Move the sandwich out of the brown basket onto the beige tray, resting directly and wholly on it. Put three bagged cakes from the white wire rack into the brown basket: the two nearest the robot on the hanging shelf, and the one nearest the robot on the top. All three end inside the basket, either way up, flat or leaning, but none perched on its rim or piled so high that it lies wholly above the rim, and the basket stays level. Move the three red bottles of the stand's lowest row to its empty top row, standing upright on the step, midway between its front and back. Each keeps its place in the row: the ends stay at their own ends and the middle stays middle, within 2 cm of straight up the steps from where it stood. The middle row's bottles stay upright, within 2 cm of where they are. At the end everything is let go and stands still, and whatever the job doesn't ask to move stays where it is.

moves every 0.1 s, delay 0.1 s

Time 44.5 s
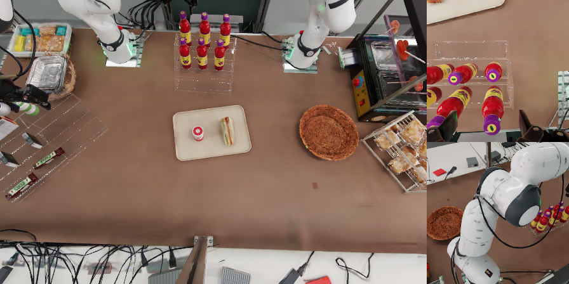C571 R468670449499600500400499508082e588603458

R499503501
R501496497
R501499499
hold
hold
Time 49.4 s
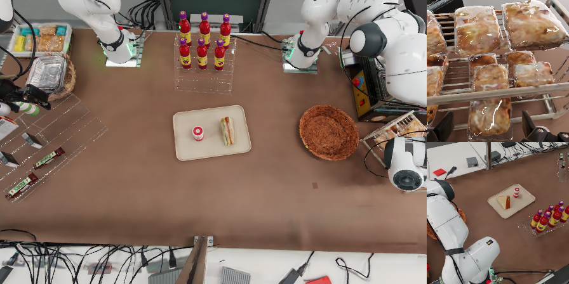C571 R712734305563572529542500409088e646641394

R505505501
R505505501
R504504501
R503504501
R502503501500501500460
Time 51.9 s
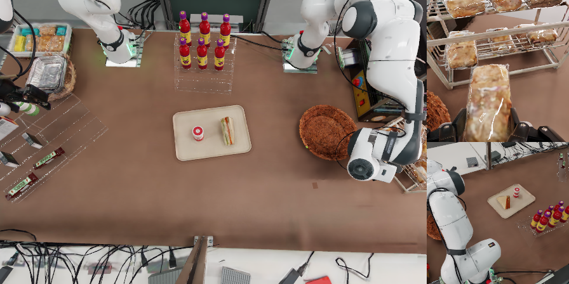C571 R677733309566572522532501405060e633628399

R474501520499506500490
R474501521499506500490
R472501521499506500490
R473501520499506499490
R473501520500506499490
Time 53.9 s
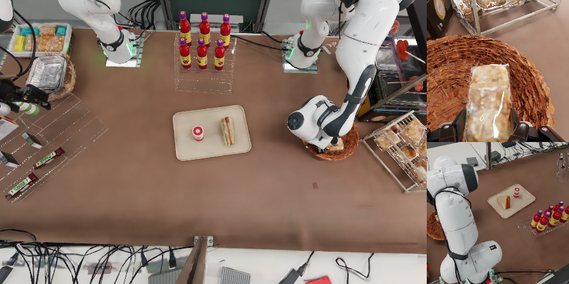C571 R641749334569572498497500400060e623613413

R500508498
R500508498
R500504499
hold
R500499498
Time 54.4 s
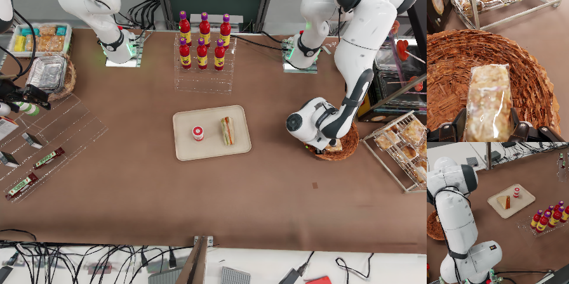C571 R641752334569572498497501400060e622615411

hold
R500499499499501500514
R500499500500501500512
R500498501500500500512
R500498500500500500507
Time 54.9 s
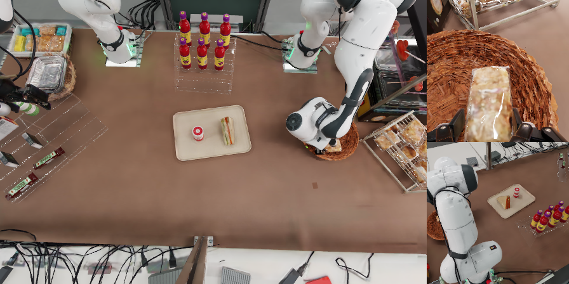C571 R641752334569572497496500400069e622614411

R505484502
R511470503
R523466502501495498500
R530476500502490496500
R532491496503488494500
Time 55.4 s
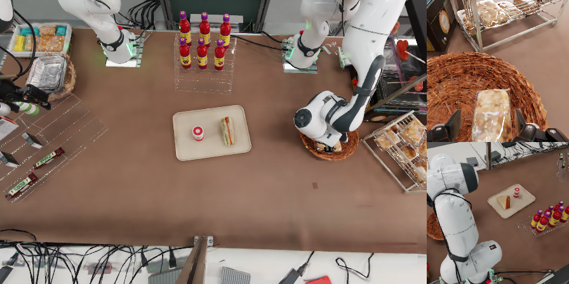C571 R646741334570571498499499400072e624609417

R531494492502489495500
R531492493502489495500
R533491493502489495500
R532492493502489495500
R531493492502489495500
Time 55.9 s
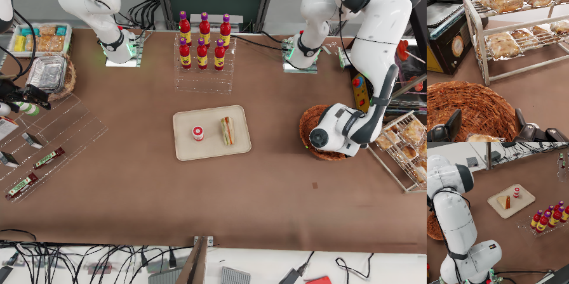C571 R665736332576562518522501402072e627615410

R531492493502489495500
R531492493502489495500
R518496496502494498500
R515497496502495498500
R515496497501494497500
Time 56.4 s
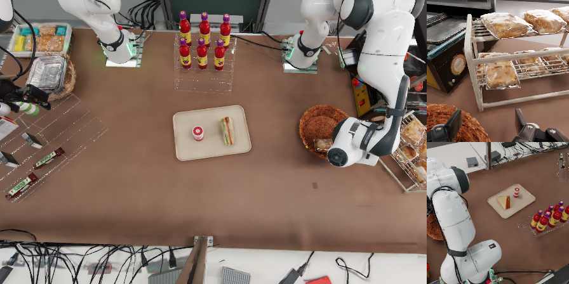C571 R679732329577556532538501407072e629623403

R519495496501493497500
R512499496501496499500
R509498498501497499500
R508498498501496499500
R509499498501496499500
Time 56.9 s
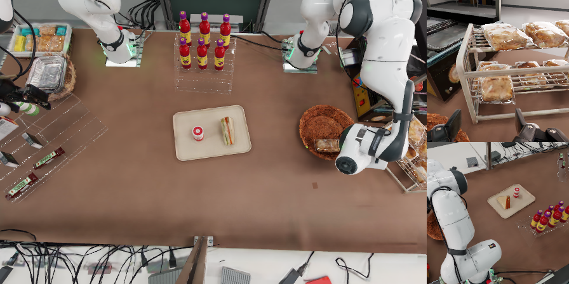C571 R686730327576552539545500411072e630627400

R507500498501497499500
R506499499
R506499499500498499500
R507499499501497499500
R505500499
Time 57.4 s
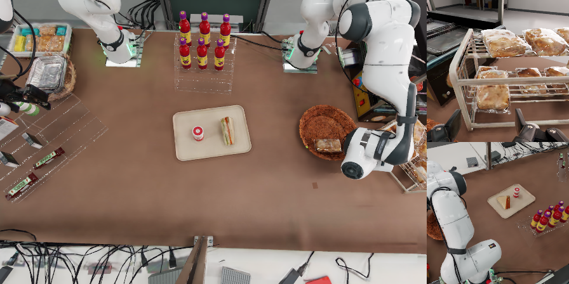C571 R690729327575550542549500413072e631630398

R502501499
hold
hold
hold
R505504502
R511507503
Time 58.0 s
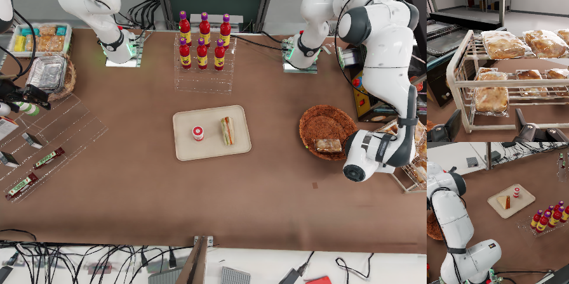C571 R691729326575550544550500414072e632632397

R514510503
R513509503
R510508504
R510507505
R511508506
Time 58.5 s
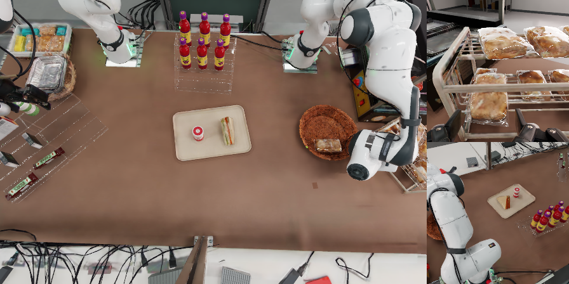C571 R697733329575550544551501414072e634632397

R510507505
R506504503
R505503502
R505503502
R506504503
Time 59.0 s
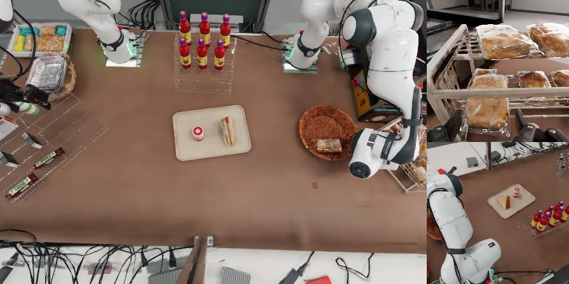C571 R701735331575550544551501414072e635632397

R505504503
R504503502
R504503501
R504502501499500500460
R503502501499500500460
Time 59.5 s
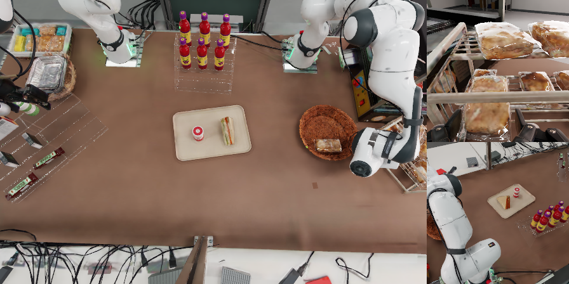C571 R703737332575550544551500414071e636632397

R502501500500500500460
R500500500500501500460
R500502500500500500460
R500502500500500500460
R500502500500500500460
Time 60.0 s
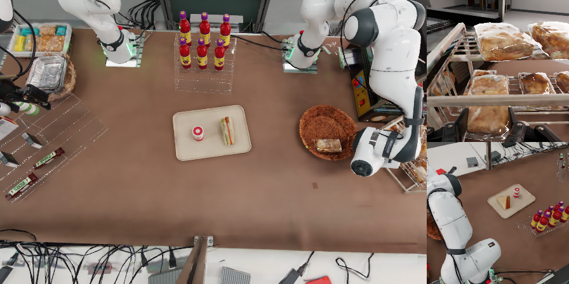C571 R704736332575550544551500414054e636632397

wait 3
R490497493
R479492487
R469490482
R469490483
R471494483
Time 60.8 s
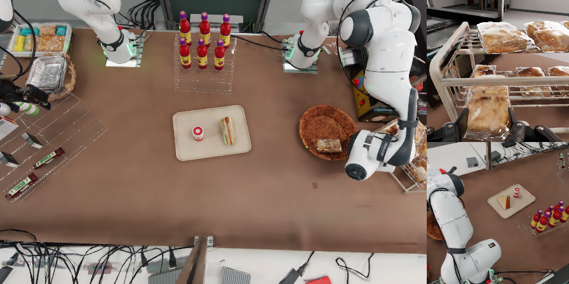C571 R696735328575550544550500414054e634633396

R472494483
R468493487
R466493491
R467495501500503501490
R468496508499505503490
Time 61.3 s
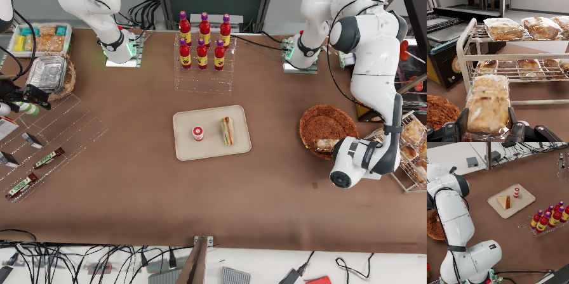C571 R678732321575550543550500413054e627637394

R470496517498506504490
R471496520498506503490
R472499521499506503490
R471499520499506502490
R472497519499505502490
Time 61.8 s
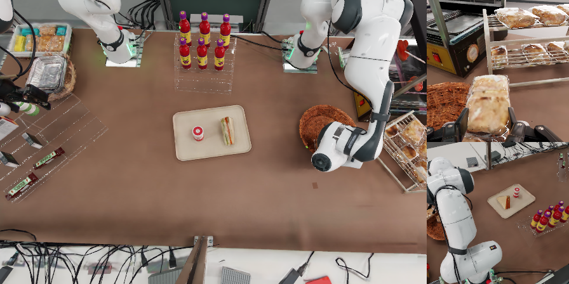C571 R662732329576556535541501409054e623625402

R472497519499505503490
R472498519499506503490
R472498520498506503490
R471497520498506503460
R471498520499505503460
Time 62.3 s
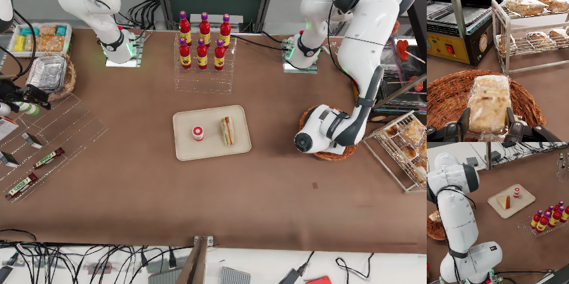C571 R649732337576560527532502405051e621616409

R472498520499505503460
R472498519499505503490
R472501520498506503490
R473504520499506503490
R479516515499507503490
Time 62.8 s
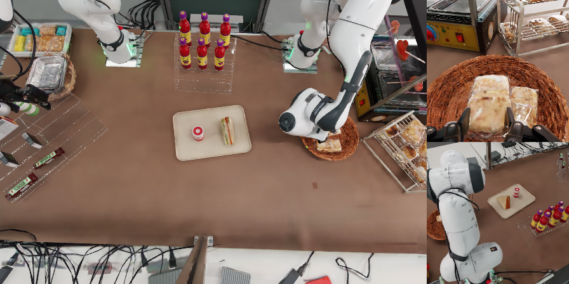C571 R632733348574565517521501402051e618609418

R487521509499506503490
R495518504498505502490
R499514501499503502490e495501500
R500511499499503501490
R500511499
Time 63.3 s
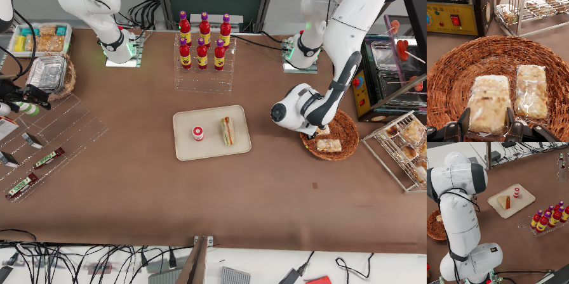C571 R627742351572569510513500401051e616609419

R500510500500502500490
R501507499
R501503499499502501490
R501503499
R501504500
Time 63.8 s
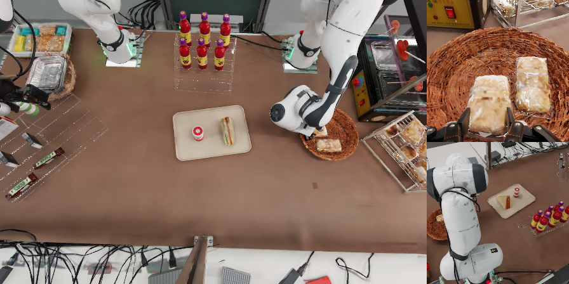C571 R626746351571570508511500401051e615610418

R501505500
R501507499e492504497
R501503498e492503499
R500502499
hold
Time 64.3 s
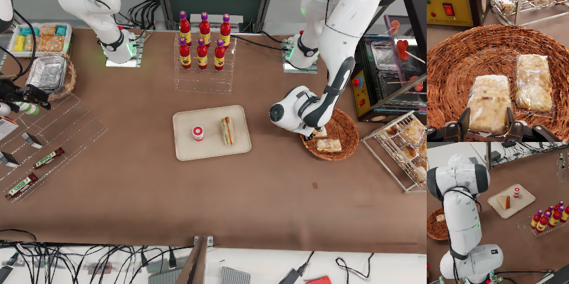C571 R627748352572569507510499401051e613611417

hold
hold
R500500499501500500521
R500499499500500500521
R500499499500500500521
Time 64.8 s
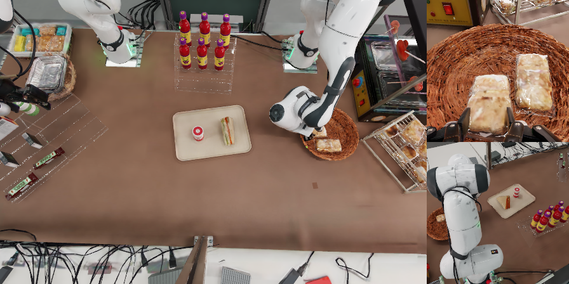C571 R627748351571570507510500401054e613610418

R501498500500500500515
R505483502500500499507
R510469504
R524457502499496501510
R534458499499492503510
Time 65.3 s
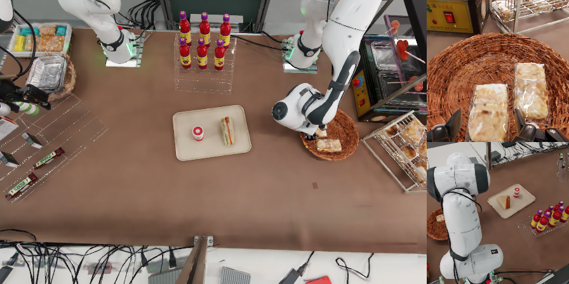C571 R629741351571570507511499401073e615608421

R544464494499490504507
R543467493499490504500
R541468494499490503500
R542467493499490503500
R543467492499490504500
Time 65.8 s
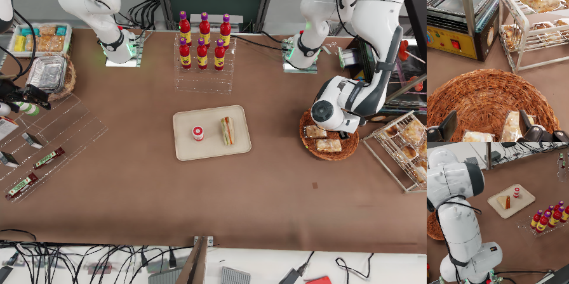C571 R651723347564575517529497404082e624601430

R542467493499490504500
R542468494499490503500
R540469493499490503500
R533474494499491503500
R528479494500493503500
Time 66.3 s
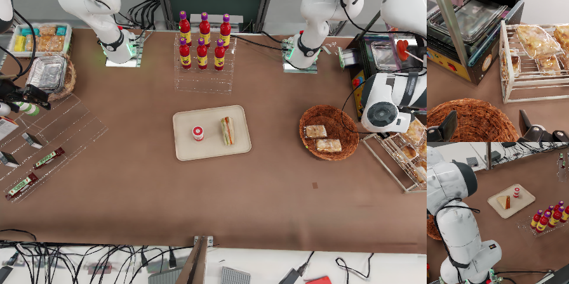C571 R674708343555579525546496411082e630599432

R525486495500494503500
R527488494500493502500
R531490495500493502500
R530492494500493503500
R529496494499493503500
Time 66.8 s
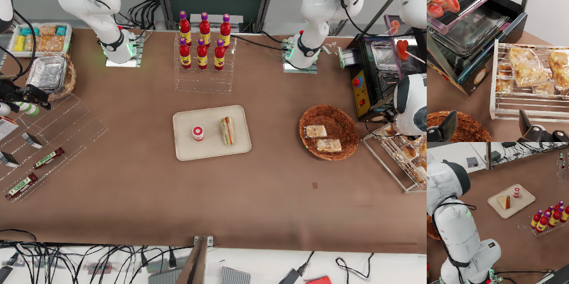C571 R689701340548582530557497418082e635602428

R530497494499494503500
R530501494500494502500
R529502493500494502500
R517501496500496502500
R513500497500497502500
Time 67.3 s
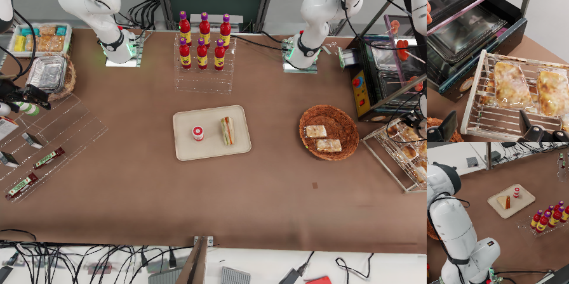C571 R705702336541585534566498425082e640607421

R513499498500496501500
R518500497500496502500
R512501498
R506499499501498501500
R505498499
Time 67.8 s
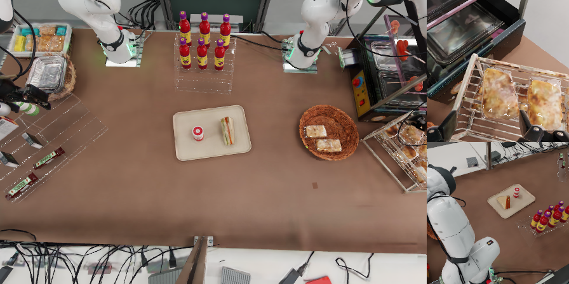C571 R713703335537586535569499428082e643610417

R507500498500498501500
R507500499500498501500
R506499499
R505499499500498501500
R504499499
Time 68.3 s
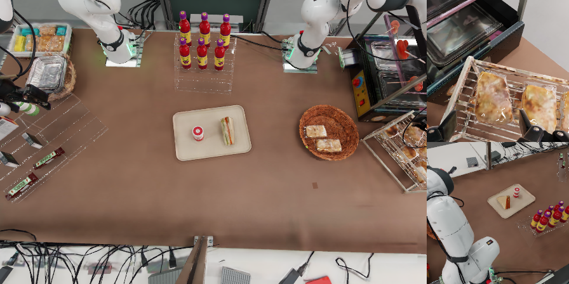C571 R716703334536586536571499430082e645612415

R504498501
hold
R497499500
R498499500
R498498501
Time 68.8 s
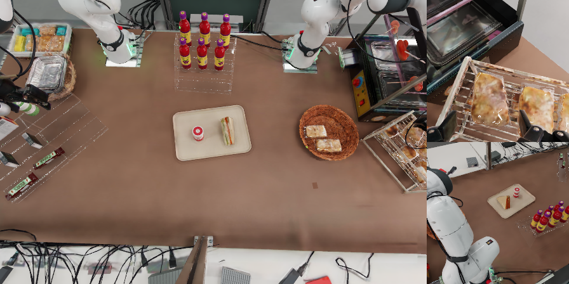C571 R718703333535587536572499431082e646613414

hold
hold
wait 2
R503509505
R507518510
R510525511
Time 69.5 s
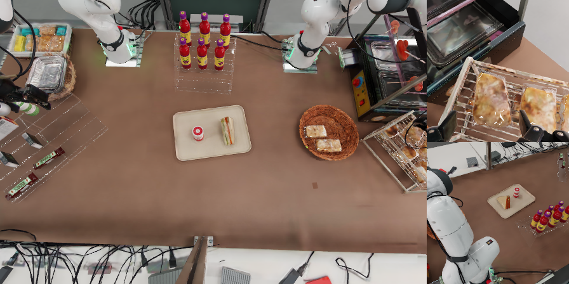C571 R718705335534587536572500431082e646613414

R510521509
R507515507
R505512505
R505511504
R505509503
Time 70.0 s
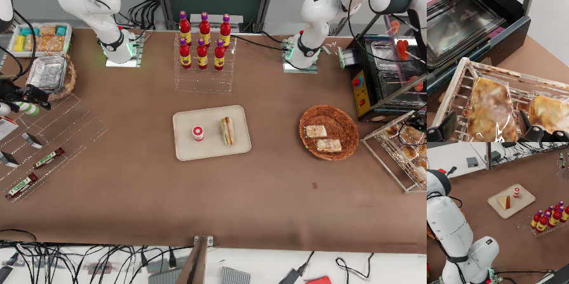C571 R722714339534587536573500431082e647613415

R505508503
R504508502
R504507502
R503506501
R503505501
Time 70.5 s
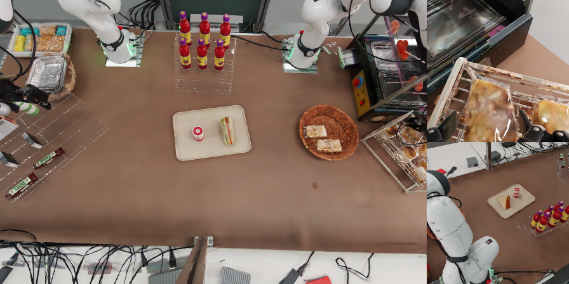C571 R723717340534587536572500431082e648614414

R503504501500499499460
R503503501500499499460
R502502500500500500460
R501501499500501500460
R501501500500500500460
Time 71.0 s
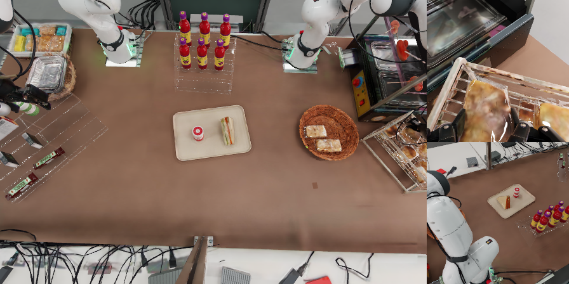C571 R724718341534587536573500432060e648614414

R501501500500500500460
R501501500500500500460
R500501500500500500460
hold
R495487497500502500490
R490473494500504500490
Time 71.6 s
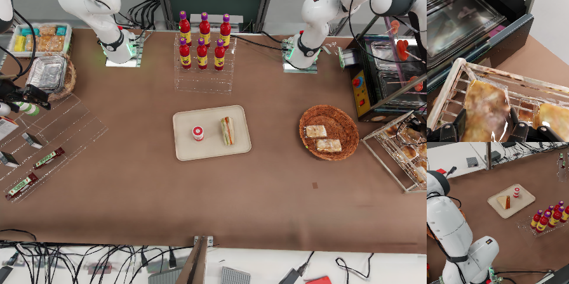C571 R724718341534587536573500431059e648613415

R480465496500506499490
R473468502500506499490
R468485508500505500490
R469494511500504500490
R470499512500504500490
